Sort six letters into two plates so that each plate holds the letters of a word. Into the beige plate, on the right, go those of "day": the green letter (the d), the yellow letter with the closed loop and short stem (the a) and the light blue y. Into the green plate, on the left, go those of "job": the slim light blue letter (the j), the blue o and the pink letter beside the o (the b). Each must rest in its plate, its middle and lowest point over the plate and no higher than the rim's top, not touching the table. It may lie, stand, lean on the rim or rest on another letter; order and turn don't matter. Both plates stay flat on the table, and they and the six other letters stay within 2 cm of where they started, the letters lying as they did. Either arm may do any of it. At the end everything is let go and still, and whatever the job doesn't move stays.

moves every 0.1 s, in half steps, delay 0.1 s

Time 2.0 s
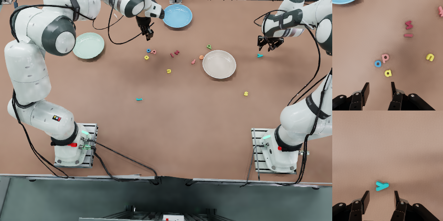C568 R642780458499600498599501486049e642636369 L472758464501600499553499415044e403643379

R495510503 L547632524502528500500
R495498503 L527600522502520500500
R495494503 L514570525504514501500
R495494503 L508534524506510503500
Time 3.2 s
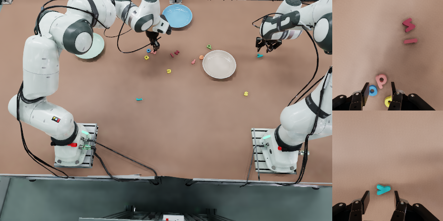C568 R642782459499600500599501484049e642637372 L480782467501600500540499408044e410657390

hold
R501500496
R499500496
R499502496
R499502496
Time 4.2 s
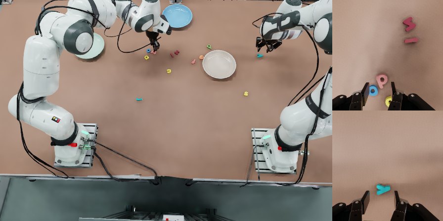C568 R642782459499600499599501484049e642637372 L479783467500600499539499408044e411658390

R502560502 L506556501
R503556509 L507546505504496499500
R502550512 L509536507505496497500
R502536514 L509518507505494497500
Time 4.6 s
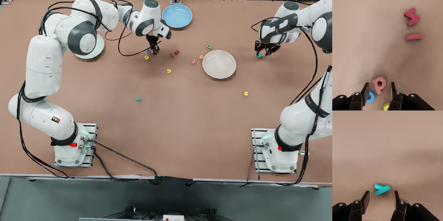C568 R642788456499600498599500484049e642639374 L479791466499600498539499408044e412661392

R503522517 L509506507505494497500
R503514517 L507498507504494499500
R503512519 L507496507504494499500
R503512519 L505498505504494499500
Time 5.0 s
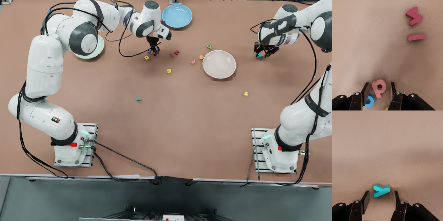C568 R642790456499600498599501484049e642640375 L479793467500600498539499408044e412663393

R503512519 L504500503504494499500
R503512517 L504500503504496499500
R502512512
R503508509
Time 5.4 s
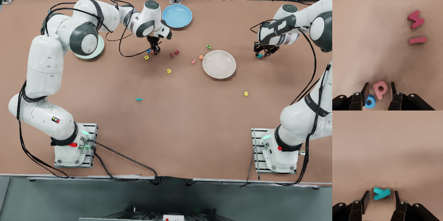C568 R642791458499600499599501485049e642641376 L480792467500600500540500408044e412663392

R503504505 L499502496
L497502495
L497502495
R500496498 L496500497
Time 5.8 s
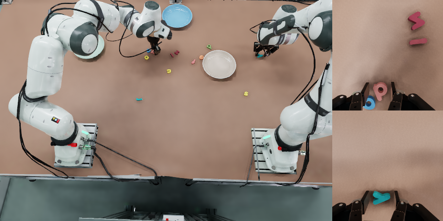C568 R642792459499600499599500486049e642642377 L480793467500600500541500409044e413663392

R499496496 L496498497
R499496496 L498496498
R499496496 L498496500
R499496496 L498496500
R499496496 L498496500
R499496496 L498496500
R499496496500500500460 L498494500500500500460
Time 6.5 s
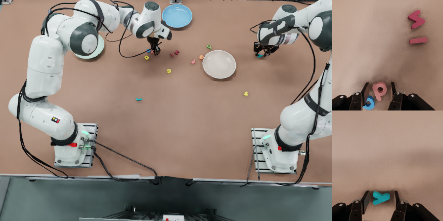C568 R642792459499600499599500486049e642642377 L480793467500600500541500409044e413663392

R499496496500500500460 L498494500500500500460
R499496496500500500460 L498494498500500500460
R499494496500500500467 L498496498498500500472
R499494496500500500469 L498498498498500500474
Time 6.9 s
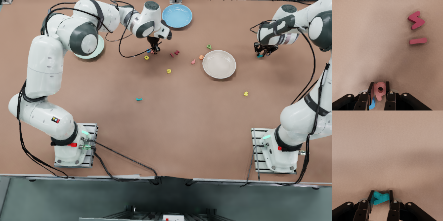C568 R642792459500600499599500486031e642642377 L480792467500600501541500409026e412662392

R499494496500500500469 L498498498498500500474
R499482494500500500469 L496476497498500500474
R499468494 L496454497
R487444492 L468420499
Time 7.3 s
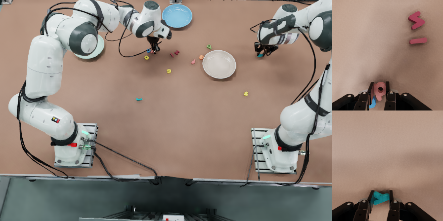C568 R642791459500600500599500486031e642641376 L480791468500600501541501409026e412661392

R476424488 L440394497
R441420476 L387400496
R412424466 L349418496
R384444455 L321450492492502497490
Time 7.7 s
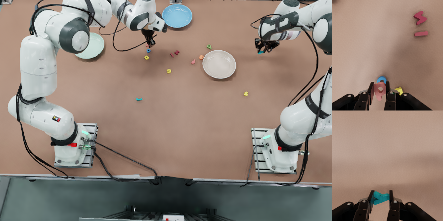C568 R638781458500600500599500488031e641637370 L470778471499600503542503409026e406653388

R368462449 L315474489492502497490
R364480448 L321490490495502493490
R366492450 L331496494495504491490
R368500453 L334496498497504491490
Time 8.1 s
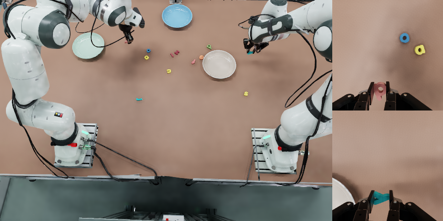C568 R617775451499600500599501488031e635632363 L439774472497600501542503409026e393643383

R369504457 L336494502497504491490
R375516460 L337490507499502492490
R380526465 L337488509499502492490
R403544475 L338494513499502492490
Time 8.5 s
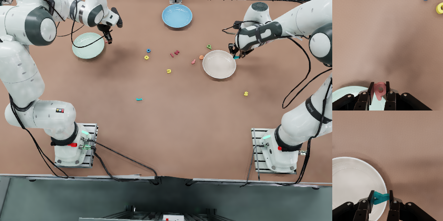C568 R597775443500600499599500489031e630632361 L410774473497600500542501409026e384639380

R423560486 L338500515501504492490
R452572498500506500490 L348520516501504492490
R472576508500506502490 L355540518501504492490
R483568516500506502490 L398562516501504492490
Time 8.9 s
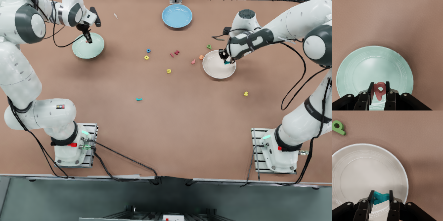C568 R586780438500600499599500489031e626633363 L381774474497600500542501409026e375637379

R489558519502506502490 L438580521501502492490
R491546521502506500490 L480586521501504492490
R492538523502506500490 L506582523501504492490
R490528523500506500490 L514564525501504494490
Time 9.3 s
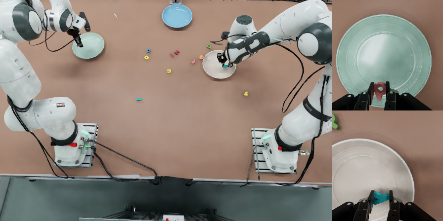C568 R586787437500600499599500489031e625636367 L368784473498600500543501410026e370640383

R490522523500506500490 L510548526501504496490
R490518523502506500490 L507528530
R490516523502506500490 L505516531
R491516521 L505510531
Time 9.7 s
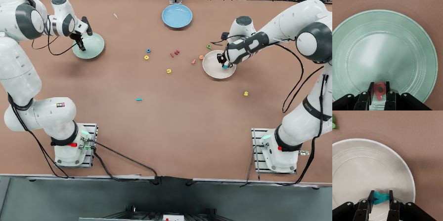C568 R586788438500600499599500488031e625637368 L369790472499600499543499410026e370644386

R491516521 L503508531
R491516517 L504510529
R492514513 L504510523
R495508507 L504510515
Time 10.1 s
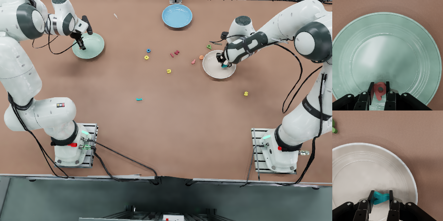C568 R585790440500600500599500486031e624638370 L369790475499600500542500409026e370645387

R497502504 L503508509
L502502502
R502496498
R503498496 L503494496
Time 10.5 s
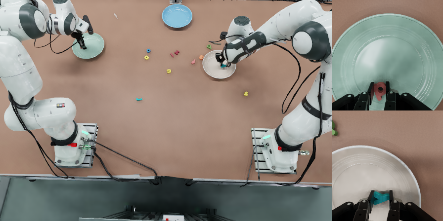C568 R584791441499600500599500486031e623639371 L369792477500600500541500409026e370646389

R503498496 L501496496
R503498496 L501496496
R503498496 L501496496
R503498496 L501496496
R503498496 L501496496
R503498496 L501496496
R503498496 L501496496
R503496496500500500514 L501496496500500500514
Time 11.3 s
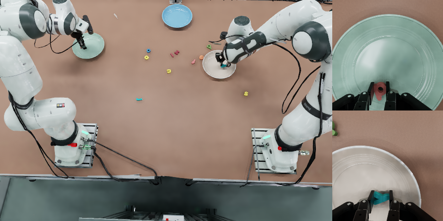C568 R584791441500600500599500486031e623639371 L369792477500600500541500409026e370646389

R503496496500500500510 L501494496500500500514
R503496496500500500510 L501494496500500500514
R503496496500500500505 L501494494500500500508
R500472498 L501472492
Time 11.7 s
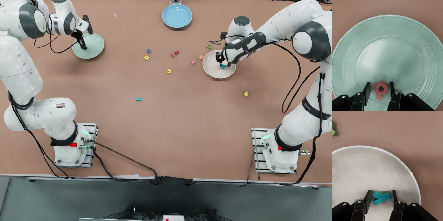C568 R584791441500600500599500486041e624639371 L369791477500600500541500409040e370646388

R500450498 L504450490
R473420502502494500500 L523422471498504500492
R449400500502488500500 L544402450500506500492
R400408502504480503500 L576412415500508500492
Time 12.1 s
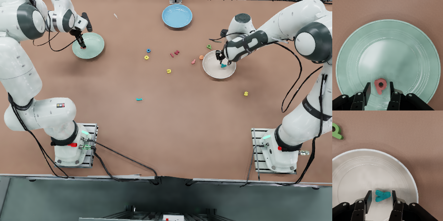C568 R583785442500600501599501487041e624637368 L371785476500600500540500409035e371642385

R363422509505472505500 L599428386500510500500
R337454517507466505500 L613456364500512500500
R328480523508462503500 L618478355500512502500
R325502531510460504500 L619492359502512502500
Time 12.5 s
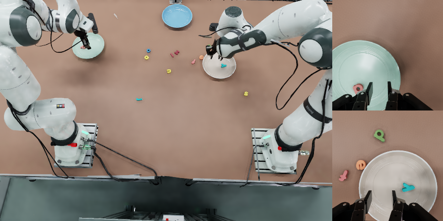C568 R565772442497600507600503500041e622635363 L386775461501600499533499406031e376633372

R322516537509458506500 L619498365504512501500
R321524541509456506500 L618498371506512501500
R319524544511454506500 L617496375506512501500
R316522548511452506500 L616492379506512501500
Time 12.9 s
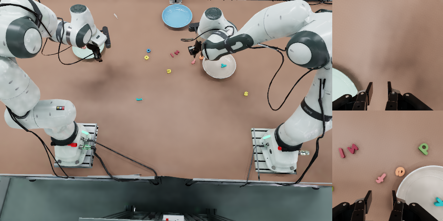C568 R540771444493599513598504521041e614640366 L405775440500600497524497403031e383627360

R312520547513450508500 L616490381506512499500
R312520547513452508500 L618490381508512499500
R313520545513452508500 L618490383508512499500
R313522545511454506500 L618492383508512501500
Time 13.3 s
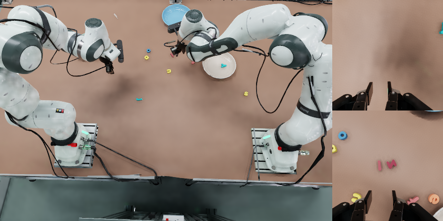C568 R514771448486597519590504544041e604649372 L424775420501600496515496401031e388624350

R315524546511456506500 L620492383508512501500
R323528545510462504500 L619496385508510499500
R331534544508468503500 L621502388509508497500
R352544541506474503500 L608512404509506497500
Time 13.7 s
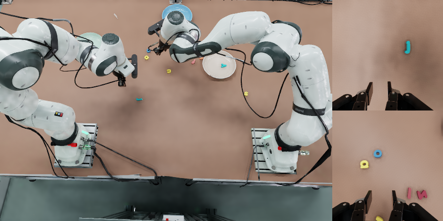C568 R488771451479595522578503562041e593663375 L442776400499600497506497400031e392623341

R370550540504478503500 L596522418507504497500
R405558536502486502500 L569532448507502497500
R434562532500490502500 L551542470
R461550526498494502500 L536538488
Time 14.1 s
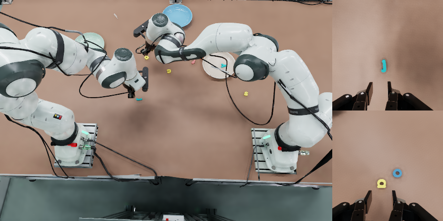C568 R471775454477594523572501570041e583681376 L454777387499600500502500400031e394623339

R480536523 L531530497
R491522517 L528518502
R494512511 L525508510
R497510506 L524504512
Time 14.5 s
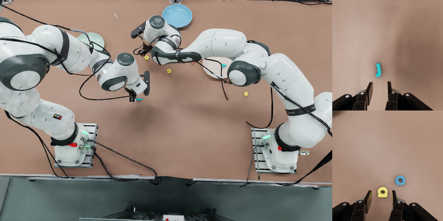C568 R468779456476594524571501570041e581690377 L455781384499600499502499400031e396624344

R498512502 L526502514
R495512503 L523504510
R495508505 L515504506
R497504508 L508506503
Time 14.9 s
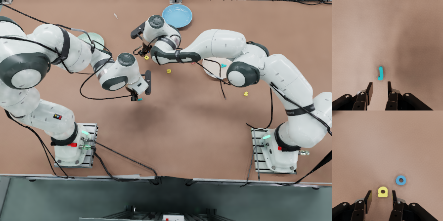C568 R467781456477595522570501571041e580692377 L457781385500600501503501400031e396625345

R499498506 L502504502
R500496502
R501494496
R499496494
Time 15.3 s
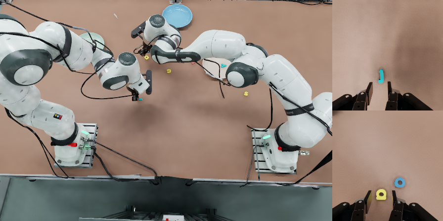C568 R467781458476594522570502571041e580694377 L458782386501600500503500400031e397625348

R501498492 L498496500
R501498494 L498496500
R503498494 L498496500
R503498496 L498496500
R503498496 L498496500
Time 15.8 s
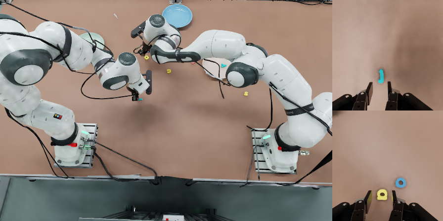C568 R467781457475594521570502571041e580694377 L458782386501600500503500400031e397625348

R503498496 L498496500
R501518496 L498516500
R499536496 L496536499
R498550498 L496550497
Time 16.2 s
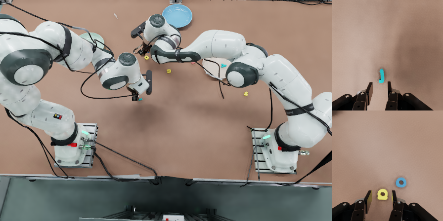C568 R467782457475595521570503571041e580695377 L458782386500600502502502400031e397626349

R498558500 L500564490494498499500
R495552505 L502562486490498498500
R490540511 L506552487492498499500
R488524514505500505500 L509536491494498499500
